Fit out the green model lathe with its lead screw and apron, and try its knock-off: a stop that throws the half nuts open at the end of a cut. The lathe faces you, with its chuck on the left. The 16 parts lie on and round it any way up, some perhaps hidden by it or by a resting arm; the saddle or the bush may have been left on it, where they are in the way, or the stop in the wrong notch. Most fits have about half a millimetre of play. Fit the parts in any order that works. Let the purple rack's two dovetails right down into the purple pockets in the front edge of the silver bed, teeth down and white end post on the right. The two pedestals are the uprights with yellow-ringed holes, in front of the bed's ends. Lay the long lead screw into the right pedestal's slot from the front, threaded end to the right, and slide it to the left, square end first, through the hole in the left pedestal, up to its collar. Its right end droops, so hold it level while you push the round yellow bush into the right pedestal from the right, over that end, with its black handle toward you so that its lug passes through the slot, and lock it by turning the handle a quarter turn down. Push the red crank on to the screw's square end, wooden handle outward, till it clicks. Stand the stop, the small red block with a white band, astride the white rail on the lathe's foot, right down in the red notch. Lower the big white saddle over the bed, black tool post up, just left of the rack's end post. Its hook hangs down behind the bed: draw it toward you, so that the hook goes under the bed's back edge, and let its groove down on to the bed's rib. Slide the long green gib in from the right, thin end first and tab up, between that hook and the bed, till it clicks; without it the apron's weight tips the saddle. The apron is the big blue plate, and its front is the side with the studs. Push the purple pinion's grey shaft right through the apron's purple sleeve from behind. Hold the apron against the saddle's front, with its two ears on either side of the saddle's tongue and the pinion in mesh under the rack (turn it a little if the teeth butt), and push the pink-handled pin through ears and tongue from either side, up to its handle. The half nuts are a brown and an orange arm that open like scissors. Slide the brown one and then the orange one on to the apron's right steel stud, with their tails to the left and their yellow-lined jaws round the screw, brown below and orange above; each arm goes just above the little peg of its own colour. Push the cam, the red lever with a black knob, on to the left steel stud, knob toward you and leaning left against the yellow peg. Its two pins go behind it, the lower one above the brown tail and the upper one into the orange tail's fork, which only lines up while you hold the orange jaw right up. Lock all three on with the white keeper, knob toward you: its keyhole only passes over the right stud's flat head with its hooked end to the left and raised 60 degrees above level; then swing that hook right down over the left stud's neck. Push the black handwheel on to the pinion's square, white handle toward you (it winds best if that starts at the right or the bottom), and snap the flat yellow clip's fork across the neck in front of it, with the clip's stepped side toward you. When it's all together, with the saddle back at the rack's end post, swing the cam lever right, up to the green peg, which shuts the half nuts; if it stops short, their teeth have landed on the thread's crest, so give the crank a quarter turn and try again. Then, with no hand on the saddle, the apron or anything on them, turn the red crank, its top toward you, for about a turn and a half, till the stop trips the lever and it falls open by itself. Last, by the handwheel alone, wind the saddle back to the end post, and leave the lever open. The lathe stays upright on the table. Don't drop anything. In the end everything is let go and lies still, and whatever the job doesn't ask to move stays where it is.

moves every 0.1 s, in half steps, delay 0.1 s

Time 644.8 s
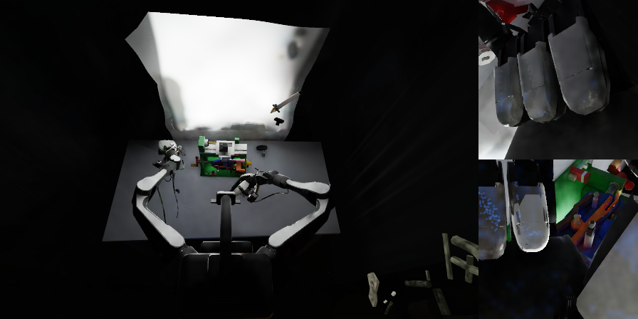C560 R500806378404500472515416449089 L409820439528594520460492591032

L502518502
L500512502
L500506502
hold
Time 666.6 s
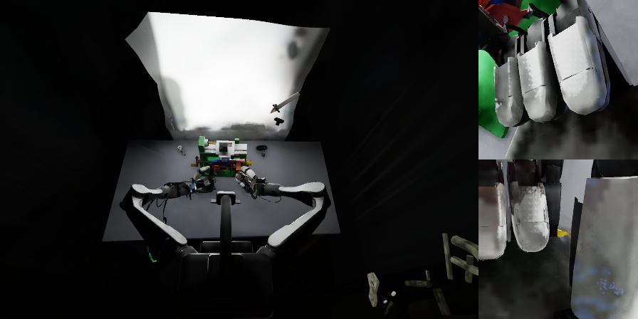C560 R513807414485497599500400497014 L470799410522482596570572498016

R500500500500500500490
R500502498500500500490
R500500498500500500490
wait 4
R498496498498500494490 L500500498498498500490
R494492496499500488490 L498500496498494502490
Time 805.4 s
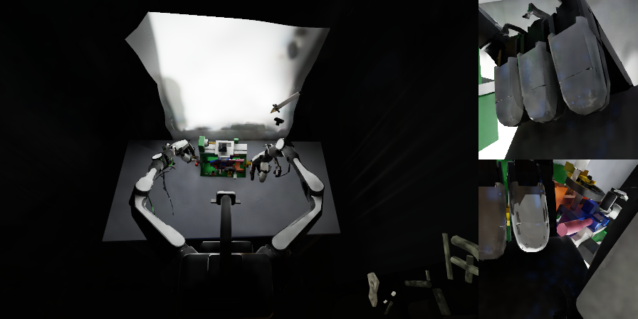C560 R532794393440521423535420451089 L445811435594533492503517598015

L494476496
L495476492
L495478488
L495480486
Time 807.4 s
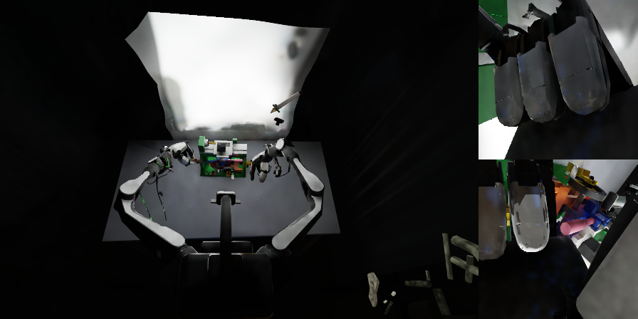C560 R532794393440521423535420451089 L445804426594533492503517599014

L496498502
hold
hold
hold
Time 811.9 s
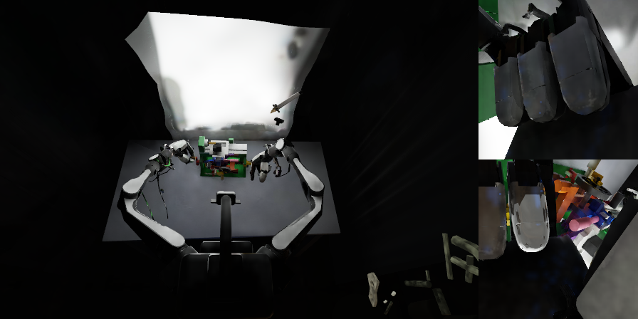C560 R532794393440521423535420451089 L445803428594532491504516599014

L499500486
L499502484
L499502490
L498500494
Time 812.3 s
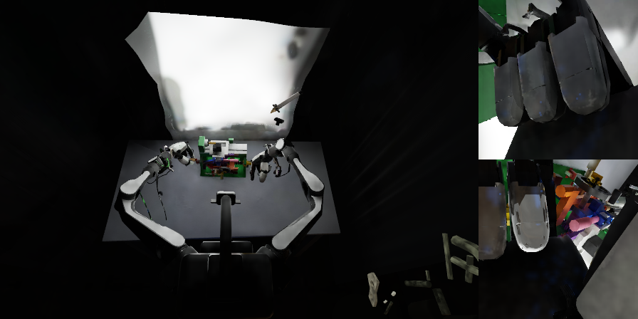C560 R532794393440521423535420451089 L445804426594533491503516599014

hold
hold
hold
hold
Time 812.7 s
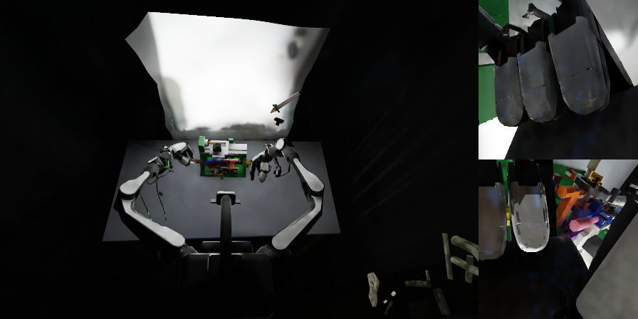C560 R532794393440521423535420451089 L445804425594533491503517599014

L498498502500500500524
L500500502500500500524
L498500502500500500517
L502502498500500500511
L508502497500500500507
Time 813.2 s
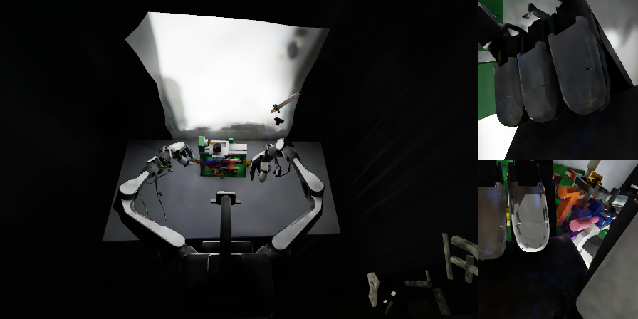C560 R532794393440521423535420451089 L443803426594533492502516599026

L506502498498500498506
L506502496498502500505
hold
hold
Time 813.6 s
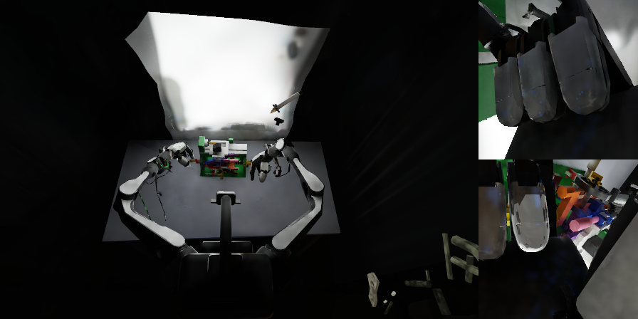C560 R532794393440521423535420451089 L444804425594534491503517599028

hold
hold
hold
R493504489510488505500 L486496503
R483510481519474510500 L474492504
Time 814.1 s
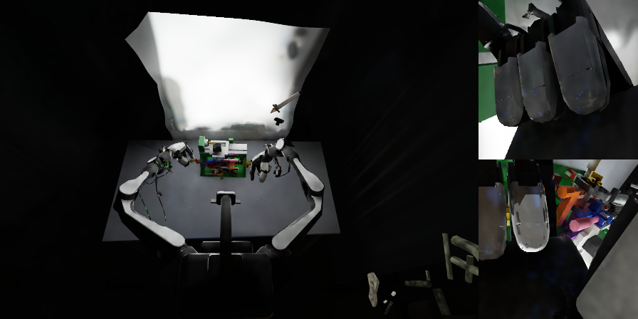C560 R532795393442523422537422450089 L444804425594533491503518598028

R474510474523468512500 L459488505
R474512472523468512500 L447482506
R472512472523470512495 L437480507
R474512474523472510495 L433478507
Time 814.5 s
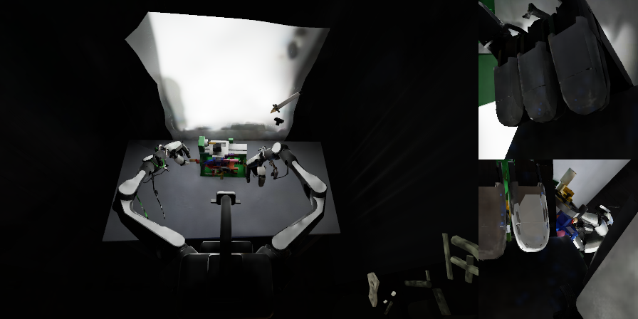C560 R527797389458532415555435448089 L436800426594532491503518598028

R472514476525472508491 L454486504
R470514478525472508493 L478494504
R468516477525472508489 L496500500
R466516479525472508491
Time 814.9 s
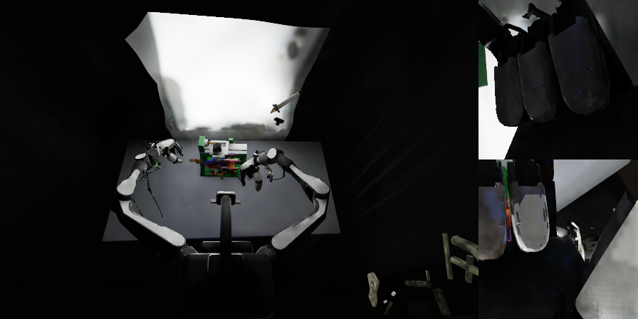C560 R522800385474547416569448449081 L430798427594533493502517599028

R465516481527472508488
R463516483527474510491
R463516485527474508488
R463516487529476508491
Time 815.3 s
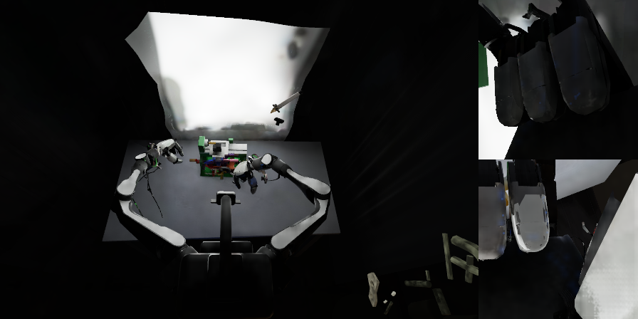C560 R515803383486563423581462455068 L430798427594533492502517599028

R459514487529476508488
R457514487529476508491
R455514490529476508487
R454512492529478508491
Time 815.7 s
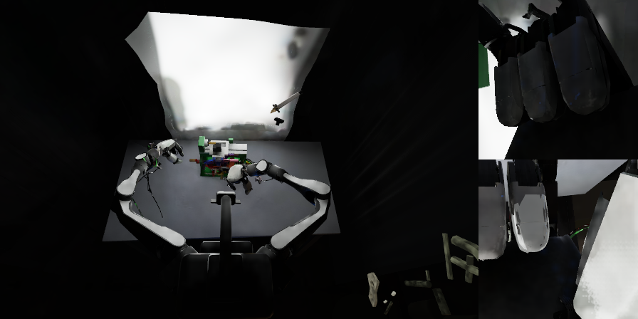C560 R508806383495578438590476463054 L430799427594533492502517599028

R454510494531480508487
R454510494531480508491
R456510497532480506488
R456508497530482506491
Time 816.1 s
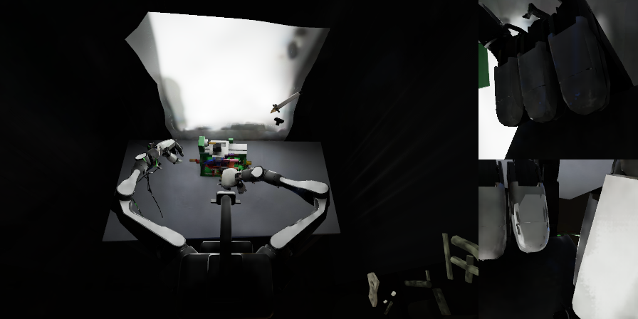C560 R500808384498591458595489472040 L430799427594533492502517599028

R456506499532482506494
R458506501534482507500
R462506503534484505500
R466506503532486502500
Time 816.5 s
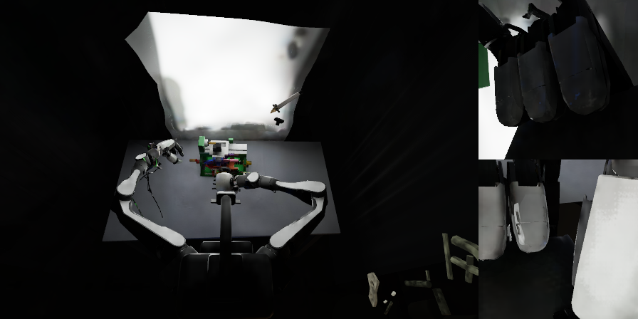C560 R492809386498599483599499484034 L430799427594533492502517599028

R467506505532488501500
R469506508532488499500
R475506508534488497500
R479506508532488497500
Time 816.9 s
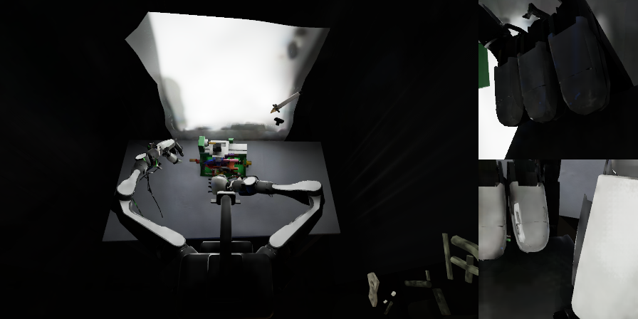C560 R486809390499599511600502494034 L430799427594533492502517599028

R487506517518494497500
R492504527506498498500
R498500532
R501498534
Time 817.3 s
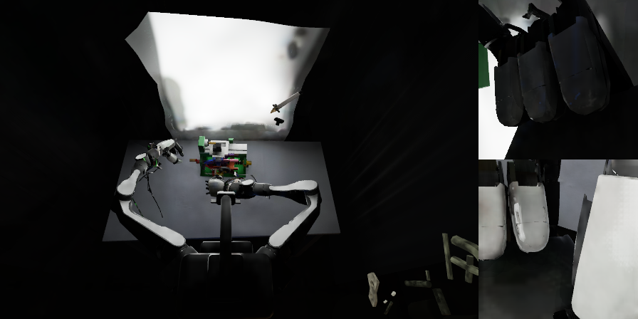C560 R484810393500598518600501497034 L430799427594533492502517599028

R502498530
R500498526
R497498516
R497498514
